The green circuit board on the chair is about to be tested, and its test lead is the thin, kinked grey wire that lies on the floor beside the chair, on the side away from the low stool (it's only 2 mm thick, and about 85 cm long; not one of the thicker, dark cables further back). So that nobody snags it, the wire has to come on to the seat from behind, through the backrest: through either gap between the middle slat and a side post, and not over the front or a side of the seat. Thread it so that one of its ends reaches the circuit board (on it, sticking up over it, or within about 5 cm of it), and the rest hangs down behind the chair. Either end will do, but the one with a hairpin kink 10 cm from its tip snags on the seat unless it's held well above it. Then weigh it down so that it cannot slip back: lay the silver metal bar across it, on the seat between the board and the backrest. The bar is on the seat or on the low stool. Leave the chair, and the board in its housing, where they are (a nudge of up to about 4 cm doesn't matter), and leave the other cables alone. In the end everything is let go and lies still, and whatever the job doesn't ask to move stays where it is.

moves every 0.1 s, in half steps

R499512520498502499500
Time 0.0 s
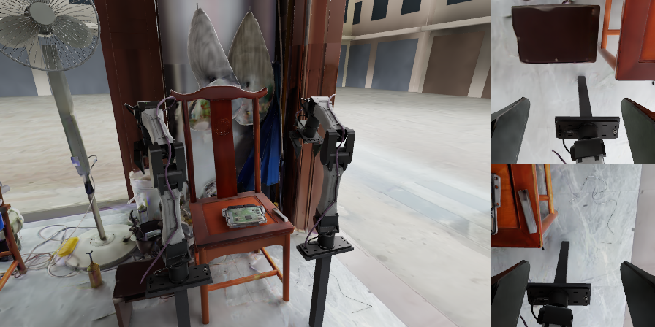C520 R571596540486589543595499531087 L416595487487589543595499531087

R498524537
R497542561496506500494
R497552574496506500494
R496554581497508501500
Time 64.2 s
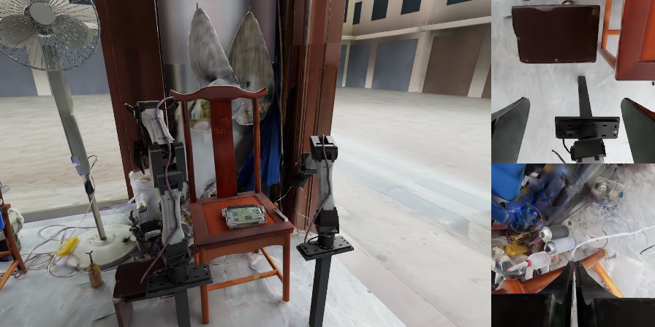C520 R570660602485560579575558470002 L416595487487589543595499531087

R454344502547484508500
R451332487550482507500
R456354494544484506500
R458360495544484506500
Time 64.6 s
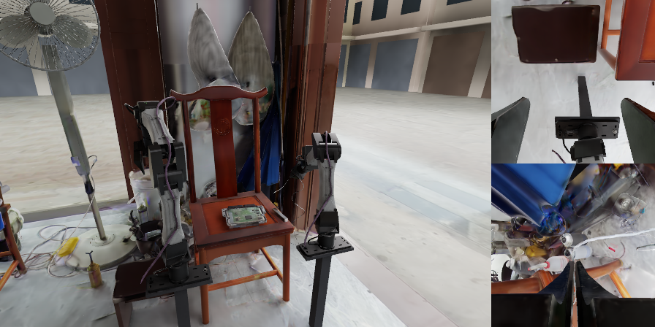C520 R567644600481548586575564481002 L416595487487589543595499531087

R461374490542484505500
R462390482538484505500
R461388483536486504500
R466402492532488502500
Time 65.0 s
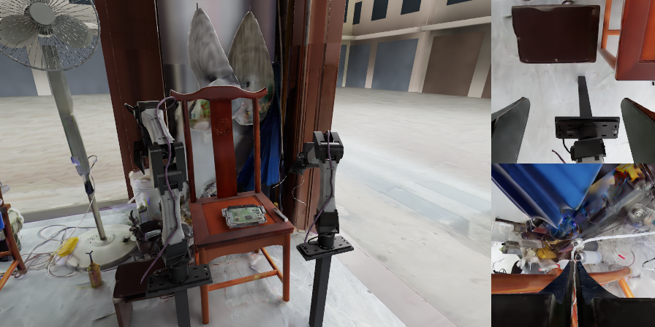C520 R565636598478540589575566489002 L416595487487589543595499531087

R471422495528490502500
R473440496523490502500
R476448495521492503500
R477444498521492503500
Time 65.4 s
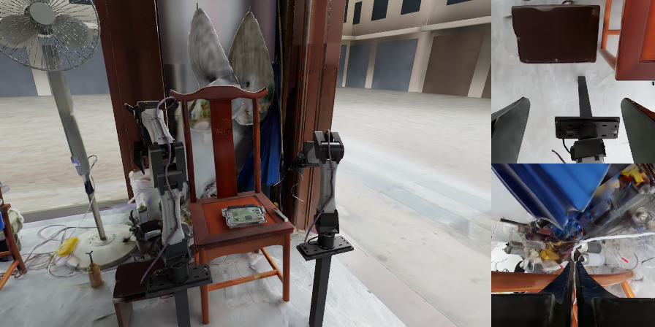C520 R565634598477538590574566491002 L416595487487589543595499531087

R477442498521492502500
R480446499520492501500
R487458500515494501500
R495478502509498500500
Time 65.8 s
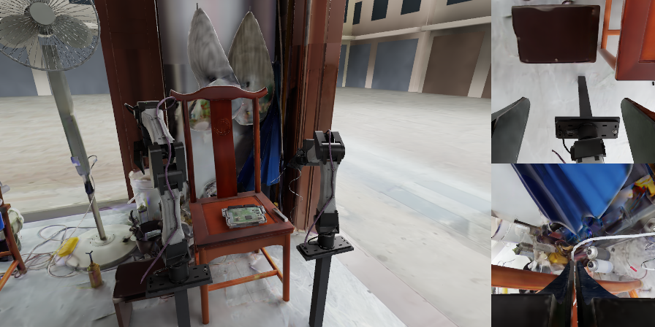C520 R562627598473529592574567500002 L416595487487589543595499531087

hold
R500506500
R500506500
R502506501
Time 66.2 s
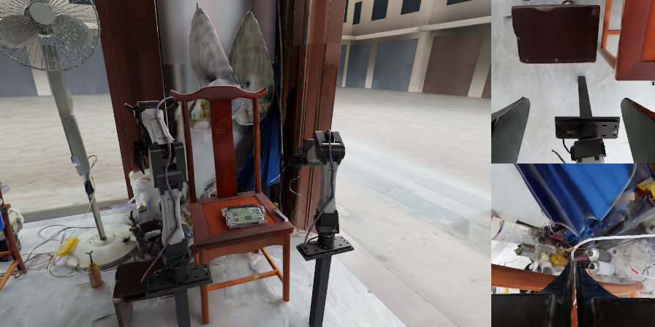C520 R562626598473528592574568501001 L416595487487589543595499531087

R502506501
R502506501
R502506501
R502506501
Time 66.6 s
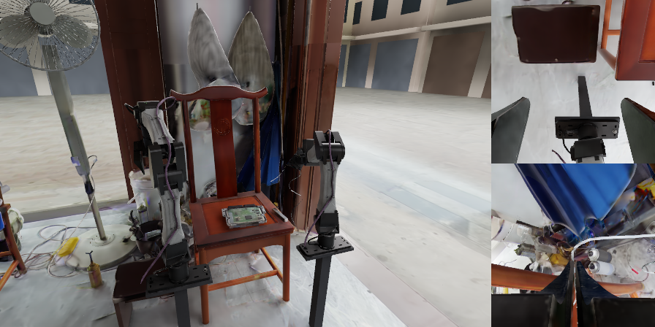C520 R561626598473528592574568501001 L416595487487589543595499531087

R502506501
R502504501
R502504501
R502504501
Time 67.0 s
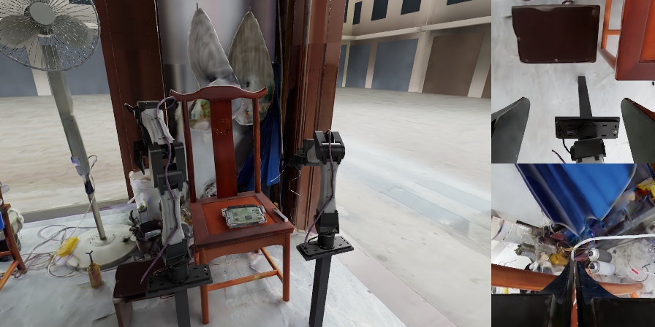C520 R561626598473528592574568501001 L416595487487589543595499531087

R502504501
R502504501
R502504501
R502504501
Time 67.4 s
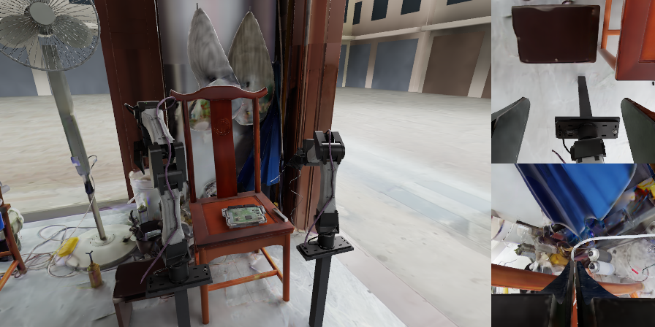C520 R561626598473528592574568501001 L416595487487589543595499531087

R500504500
R500504500
R500504500
R500504500
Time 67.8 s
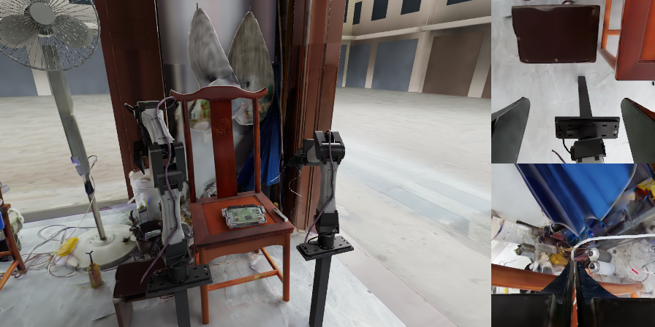C520 R561626598473528592574568501001 L416595487487589543595499531087

R500504500
R500504500
hold
hold
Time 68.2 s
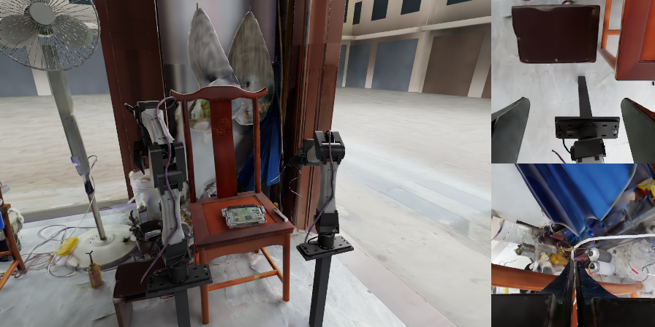C520 R561626598473528592574568501001 L416595487487589543595499531087

R500504500
R502504501
hold
hold
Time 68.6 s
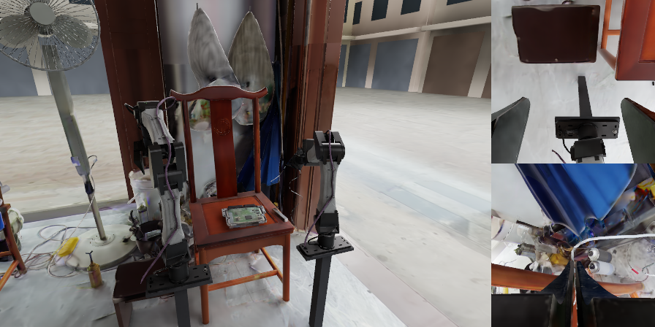C520 R561626598473528592574568501001 L416595487487589543595499531087

hold
hold
hold
hold
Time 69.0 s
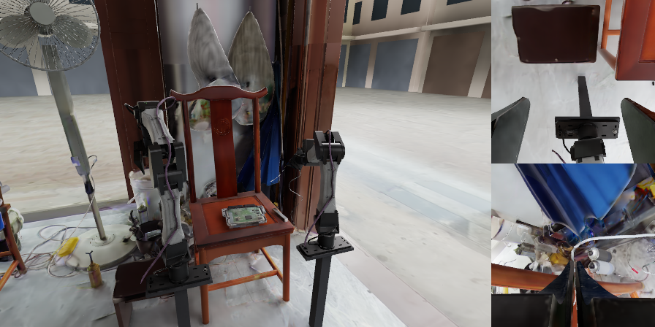C520 R561627598473529592574567501001 L416595487487589543595499531087

hold
hold
hold
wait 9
R493498519502494501500 L500504522501502503500
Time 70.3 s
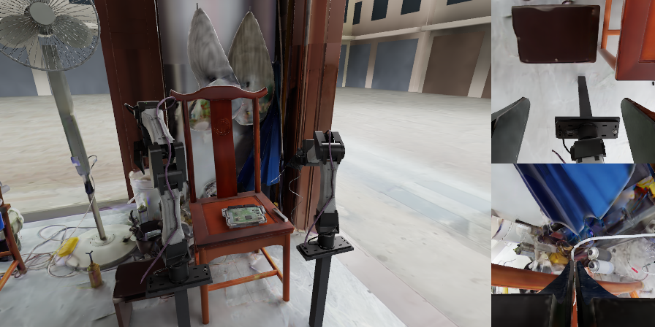C520 R561627598473529592574567500001 L416595487487589543595499531087

R487496536504490500500 L499510542505504504500
R480494559509484500500 L501516570507506508495
R472490566513478500500 L499522593511508510495
R467486568515476501500 L497528601510506512500
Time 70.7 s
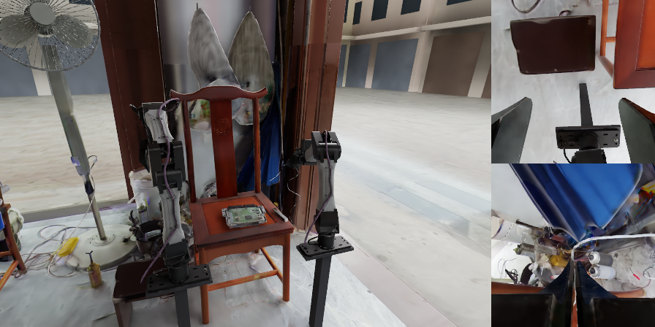C520 R559629608469528591573568504001 L418597495488588546597500525083

R464482569518474500500 L500528605512506512495
R461476570520472501500 L504526605514504512495
R464472569522472500500 L509524605516504512500
R452476561519468503500 L513524605517502511500
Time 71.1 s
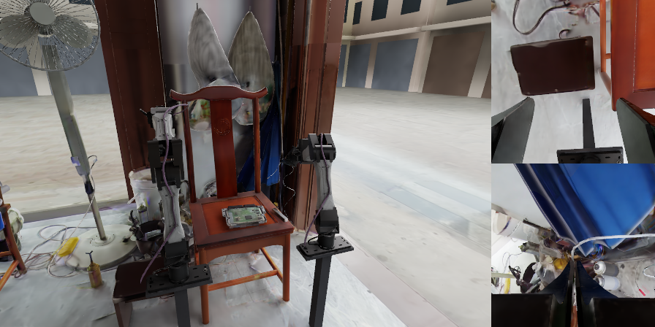C520 R555629620460523589572568515001 L421601509487585551598503519078

R442480554516466503500 L518526604517502511500
R438484550513466504500 L521526602517502511500
R427492536507466508500 L527526600518502509493
R414502520500464509500 L531524600518502509493
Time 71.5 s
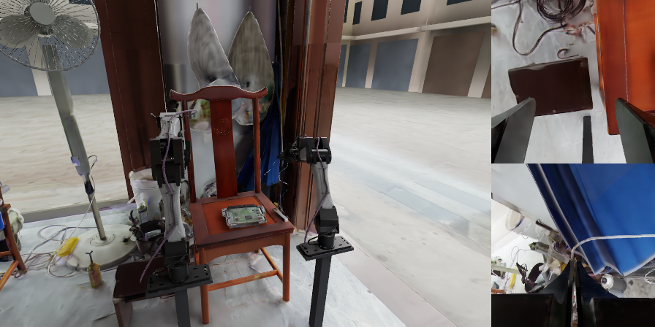C520 R551627630451516586568568527001 L426604520486582556599506515076

R404510509495462511500 L535524597519502507500
R409514500490464515500 L540526595519502507500
R418516495485466517500 L545528591520502505500
R428516492482468518500 L545526589520502505500
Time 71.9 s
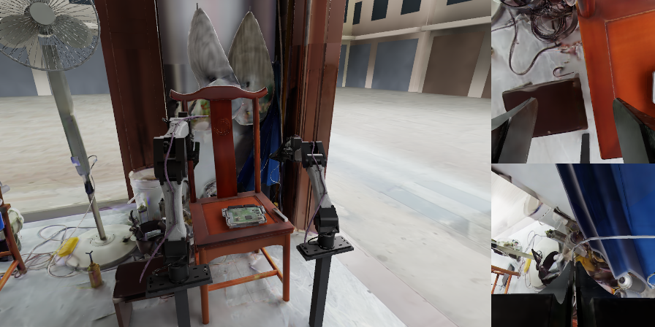C520 R538628634437513576559572537001 L435608533488577563599508510072

R439514488480470519500 L551526587520502505493
R447514481476472522500 L554526586522502504493
R453516477474474521500 L558526582521502503500
R453518477473476523500 L562526579521502502500
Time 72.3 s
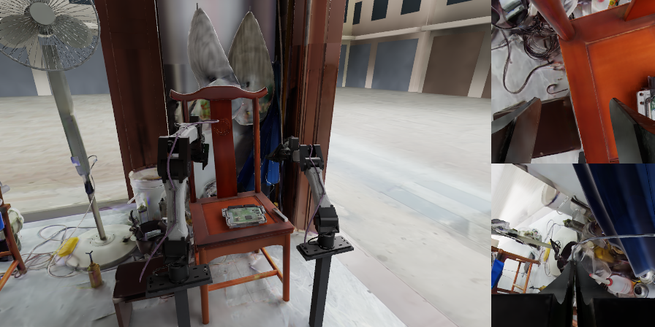C520 R532628634429512569549579537001 L444612542490572568599508506065

R453518477473476523500 L564524578521500502500
R451516476473474523500 L564526574521500502500
R453516473472474520500 L569526569522500500493
R454514471472472520500 L570528566522500500493
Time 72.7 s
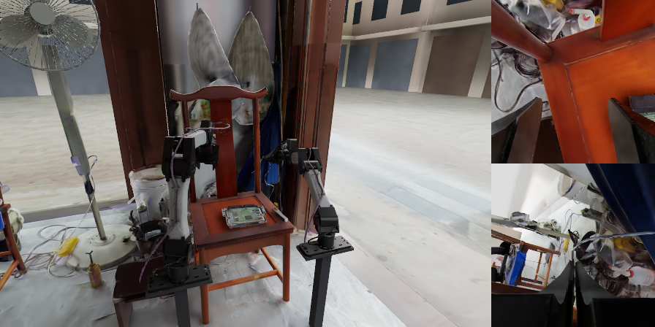C520 R528630633422512562539586533001 L456616550493567574600509502061

R456514467472474520500 L572526562521500497500
R455516465472472520500 L576526559521502497500
R455518460471472519500 L579526557521502497500
R454516462472470517500 L579526552521500497500
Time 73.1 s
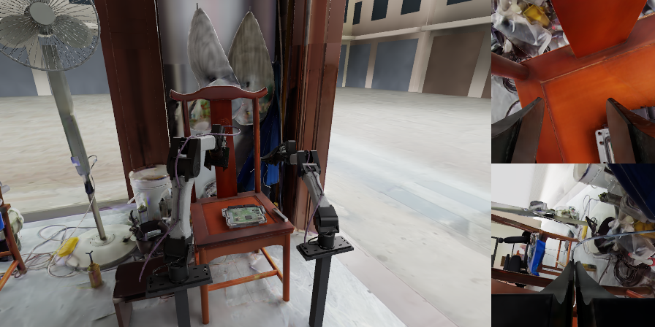C520 R524631630416510553528592527001 L468619556497562578600508498059

R454516457472470515500 L584526548522500495493
R456516454472468515500 L584528543521500493493
R458518450472468515500 L583526540521500493500
R458518450473468514500 L584524537521500493500
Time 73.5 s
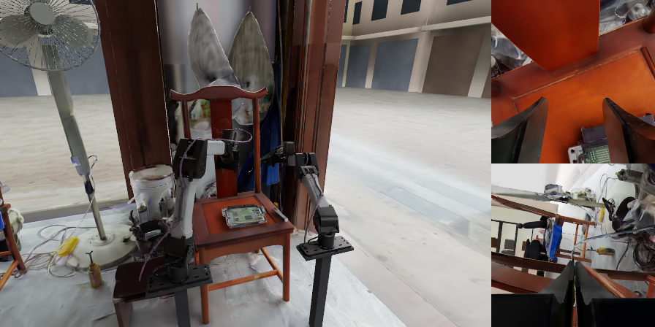C520 R519632626410509543519596521001 L482623560501556583600506494052

R458518448473468514500 L586526533521500493500
R460512449476468513500 L584526528521500493500
R469508458481474511500 L557520524517498493500
R469506458484474510500 L548518521515496492495
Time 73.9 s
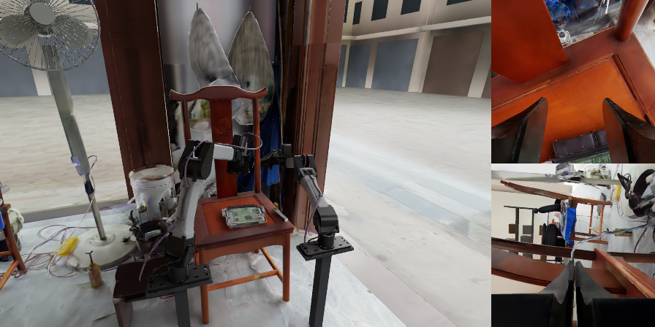C520 R515634621406508532512599512001 L494627561506551586599504491051

R472506457484474510500 L541514520515496492495
R469506458486474511500 L545516518514496494500
R470506461488476510500 L547522514512498495500
R472504462489476508500 L541522511510498494500
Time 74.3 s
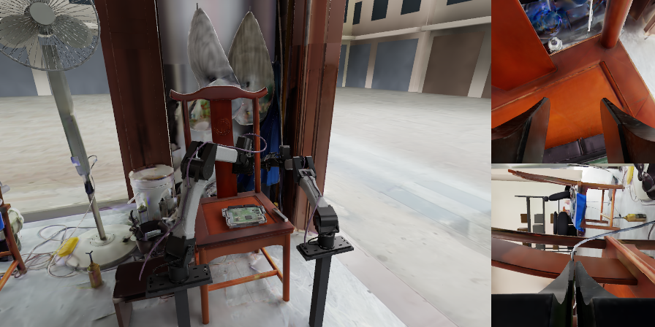C520 R512635617403506524508600505001 L500627562508547588599503490048

R476502464491478509500 L530520512509498495500
R478502467492480507500 L525518512509496495500
R480504468492480507500 L525518512509496495500
R482508473493482505500 L522520511506496496500
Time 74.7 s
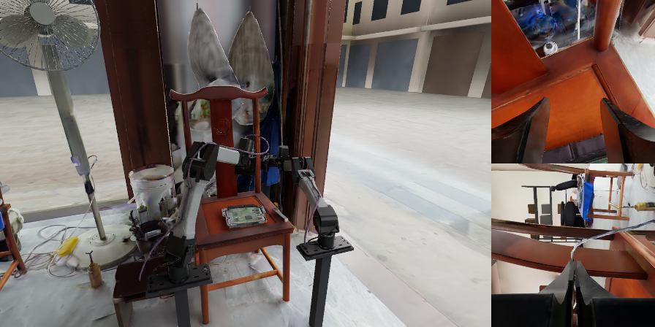C520 R510634615402504518504600502001 L503628562509545589599502489048

R480510472493482505500 L515520510506496496500
R480508472493482505500 L510518512505496498500
R482506473493484505500 L508516511505496498500
R485504477496486505500 L508514511505496498500
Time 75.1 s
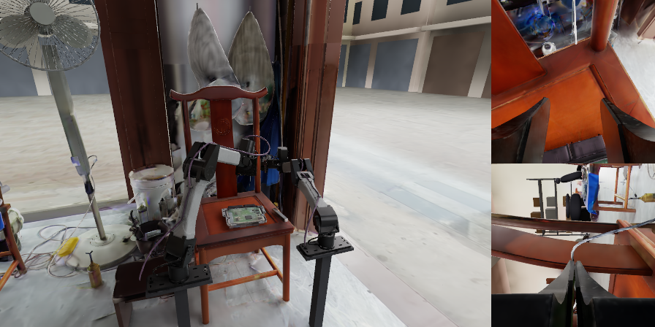C520 R508635613401502514502600499001 L504628562509545589599501489048

R487504480498490504500 L506514510504496497500
R490504484499492502500 L505516507
R492508485497492501500 L505510504
R492510485497492501500 L504502502
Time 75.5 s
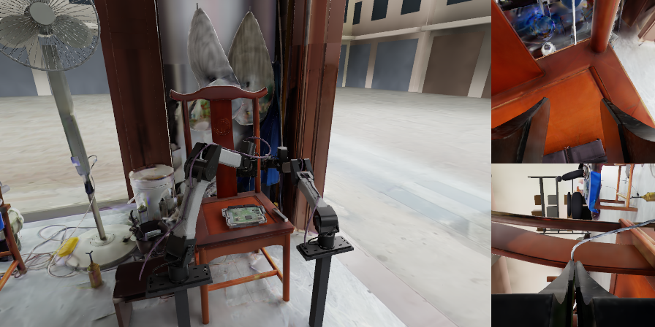C520 R508634612401501513501600500001 L504630563508544589600501491048

R492510485496492500500 L502496501
R491512487497492501500 L500496500
R494512490496494498500
R496512494
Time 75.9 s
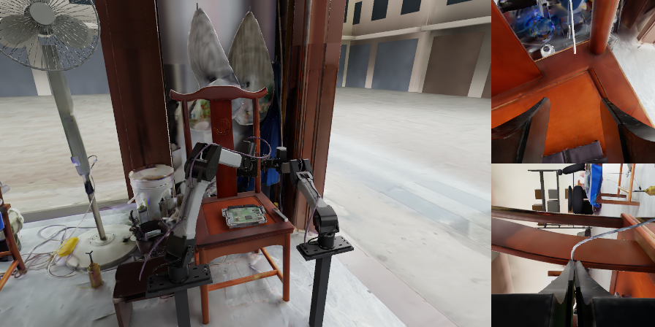C520 R507634610400501509501600499001 L505630564508543590600500491048

R500508500
R504506502
R503506504
R503504504
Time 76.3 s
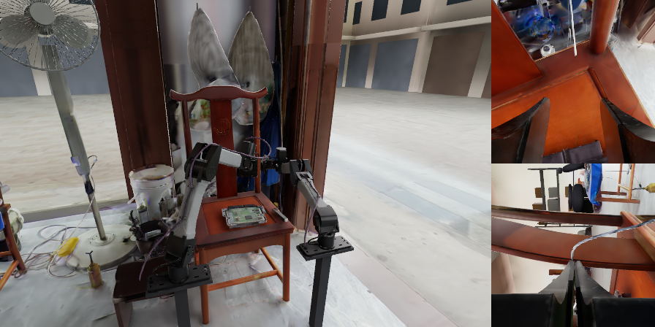C520 R507635610400501509501600498001 L505630564508543590600500491048

R503502504
R503498504
R503492504
R501492503
